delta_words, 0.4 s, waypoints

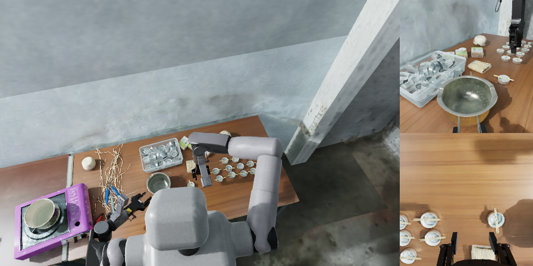R -22 1158 505, 3 99 -14, -98 0 -22, 50. L -308 1204 415, 56 39 73, 79 1 -62, 36. Camera 1269, -2 83 56, 100 3 0

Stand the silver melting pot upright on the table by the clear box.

R right 0 tipaway 0 open 1 L right 2 down 6 away 1 tipaway 0 close 36
